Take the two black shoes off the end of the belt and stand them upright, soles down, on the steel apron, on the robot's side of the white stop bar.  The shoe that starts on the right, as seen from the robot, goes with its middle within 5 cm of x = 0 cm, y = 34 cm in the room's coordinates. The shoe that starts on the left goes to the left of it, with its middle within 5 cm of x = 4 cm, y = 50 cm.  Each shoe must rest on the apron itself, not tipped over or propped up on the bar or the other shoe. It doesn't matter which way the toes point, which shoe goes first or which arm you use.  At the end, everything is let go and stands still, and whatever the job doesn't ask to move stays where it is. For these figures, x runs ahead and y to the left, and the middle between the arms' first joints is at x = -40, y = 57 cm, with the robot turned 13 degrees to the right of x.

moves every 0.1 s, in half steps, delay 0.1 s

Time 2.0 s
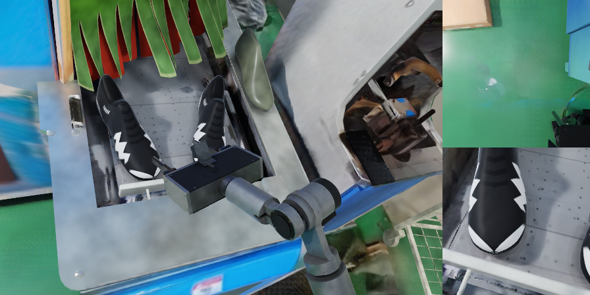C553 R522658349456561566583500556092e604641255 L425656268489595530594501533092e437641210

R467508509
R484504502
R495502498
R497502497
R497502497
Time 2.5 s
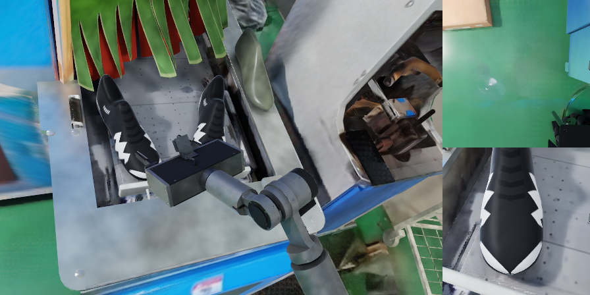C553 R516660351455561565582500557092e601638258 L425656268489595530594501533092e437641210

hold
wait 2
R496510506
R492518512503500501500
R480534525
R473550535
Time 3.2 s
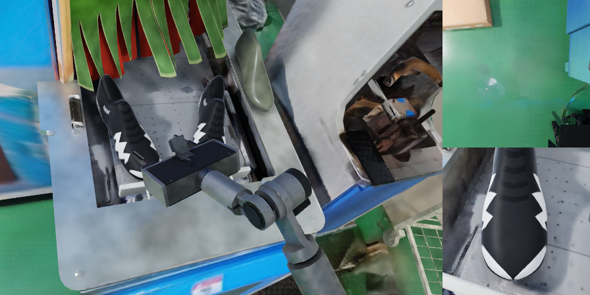C553 R513663353454561565582500557092e600637259 L425656268489595530594501533092e437641210

R470556538503500501500
R469560541505500502500
R475556534
R478550526
R483538517
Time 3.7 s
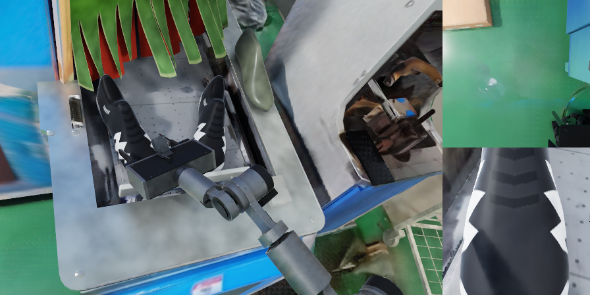C553 R506679363454559567582500557092e598632266 L425656268489595530594501533092e437641210

R490526513
R495522509
R496520506
R497510503501500502460
R498500501501500502460
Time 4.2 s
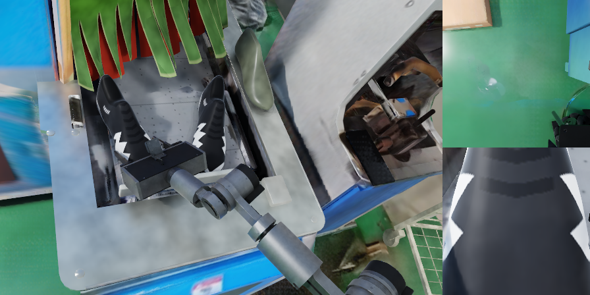C553 R504686365454559567582500557089e595627270 L425656268489595530594501533092e437641210

R500500500500500500460
R500500500500500500460
R500500500500500500460
R500490504
R497480508
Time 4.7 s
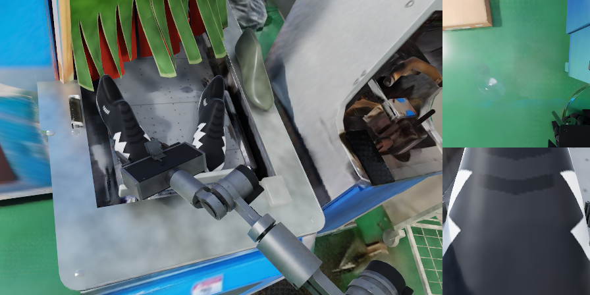C553 R504686365454559567582500557085e595627270 L425656268489595530594501533092e437641210

R496458510
R496438512
R501424502
R503420492
R513438478
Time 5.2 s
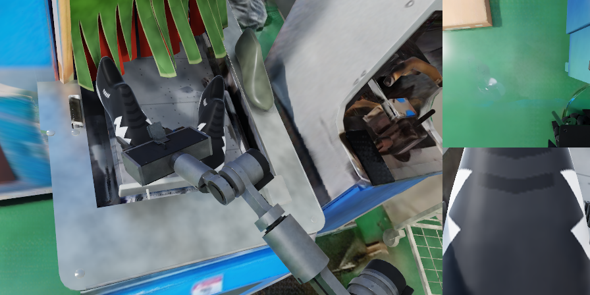C553 R504671367454559567582499557085e595627270 L425656268489595530594501533092e437641210

R520454464
R518476469
R513490478
R506496489
hold
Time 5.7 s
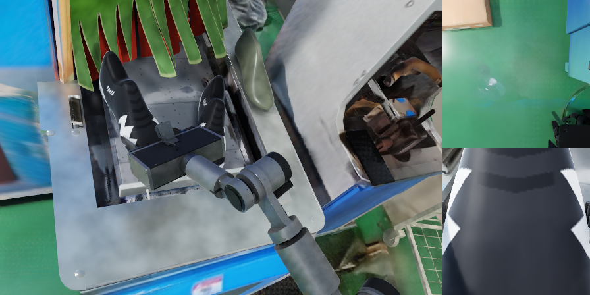C553 R507662359454559566582501557085e597632264 L425656268489595530594501533092e437641210

hold
hold
R502500488
R506500476500496500490
R510500451500490500490
R517502429500486500490
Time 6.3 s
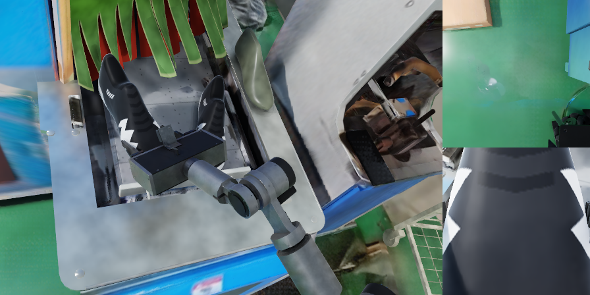C553 R508661356452558566581500559085e599635261 L425656268489595530594501533092e437641210

R522506405500482500490
R526508388500480500490
R526510384498480501490
R525512386497480499490
R526518388499480498490
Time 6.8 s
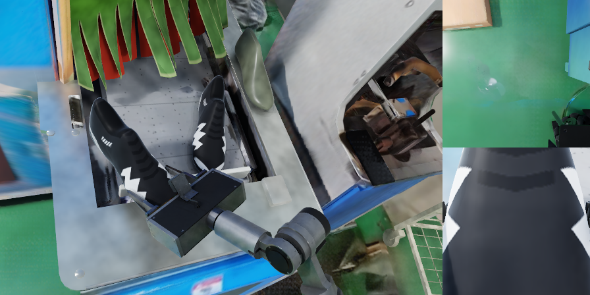C553 R514662328441558556569500573086e610646246 L425656268489595530594501533092e437641210

R526524388500480500490
R521532407498484501490
R518536426497486499490
R512530454500492500490
R506526478500496500490
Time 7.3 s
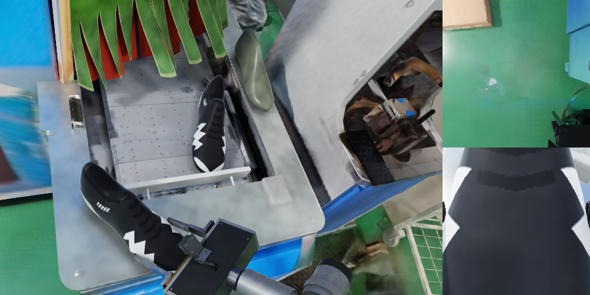C553 R519669304433559546557500582086e623653232 L425656268489595530594501533092e437641210

R503520490
R502518495
R501510497
hold
hold
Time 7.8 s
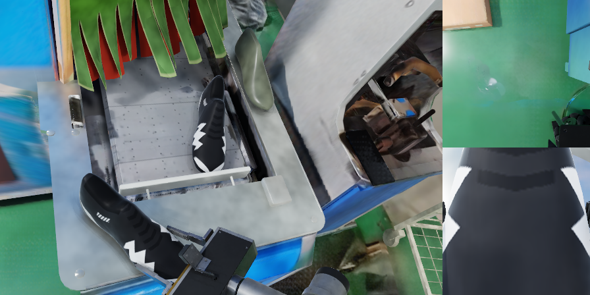C553 R520672302432558545556500583086e627654230 L425656268489595530594501533092e437641210

hold
R500500500500500500514
R500500500500500500507
hold
hold
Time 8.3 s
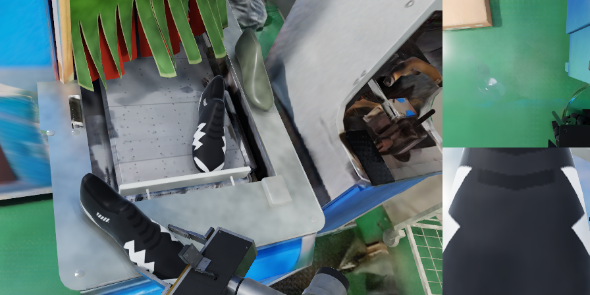C553 R520672302432558545556500583093e627653230 L425656268489595530594501533092e437641210

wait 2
R500486500
R500472500
R503448507500504500500
R507426517500508500500
R520412539499518498500
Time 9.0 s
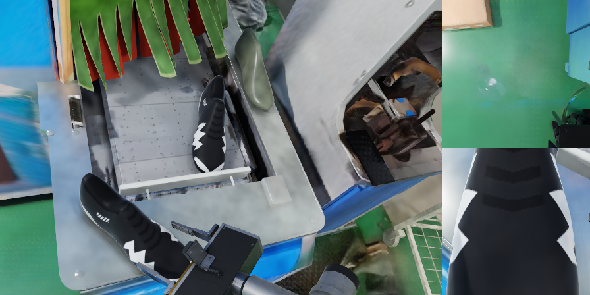C553 R521665303434559546557499582092e622652232 L425656268489595530594501533092e437641210

R531406561497528497500
R543426584494540496500
R551448600494548496500
R553468606494552496500
R557484609494552496500
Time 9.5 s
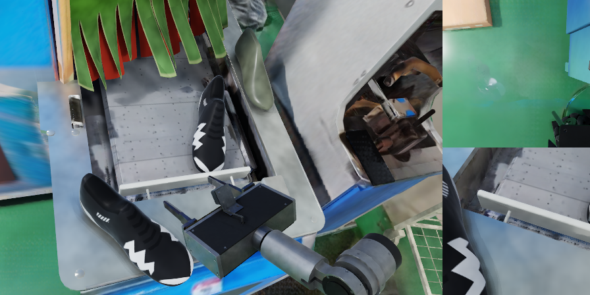C553 R532646324456563564582500557092e604645240 L425656268489595530594501533092e437641210

R557498611494550496500
R556506611492552497500
R550524609492548497500
R546538609495542498500
R533550588497528499500
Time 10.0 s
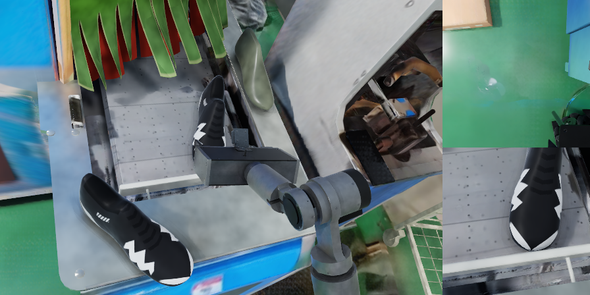C553 R547649354491569572599500513092e594634254 L425656268489595530594501533092e437641210

R521558569497518499500
R512548540498510501500
R504530520
R501514508
hold
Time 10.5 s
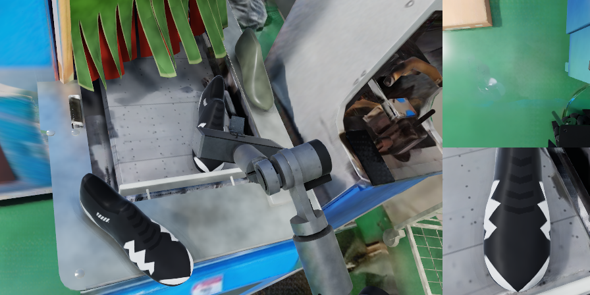C553 R551660367499570571600500501092e594631262 L425656268489595530594501533092e437641210

hold
hold
R500512511
R501522519
R503542535
R504562552
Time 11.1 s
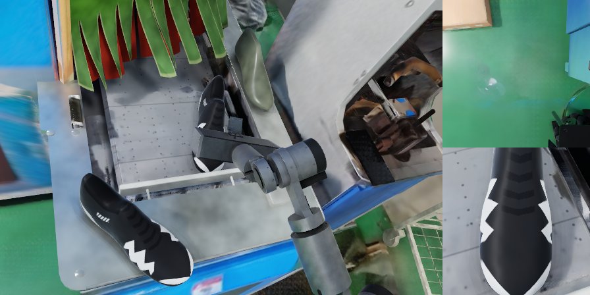C553 R551665370499570571600500501092e595630264 L425656268489595530594501533092e437641210

R504568552499502498500
R503566546
R503550533
R502536521
R501528513
